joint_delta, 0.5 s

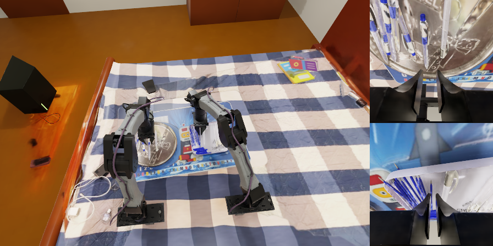R joints 22 141 119 -71 0 28, 394 -74 18, -5 -1 -100, -11 -99 2, 8. L joints -7 109 83 -60 0 -6, 334 203 80, 7 -1 -100, -2 -100 0, 24. Camera -142 41 981, 53 -3 -85, -9 -100 -2

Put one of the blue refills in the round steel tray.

R499501494523496494499 L623406473502532679501
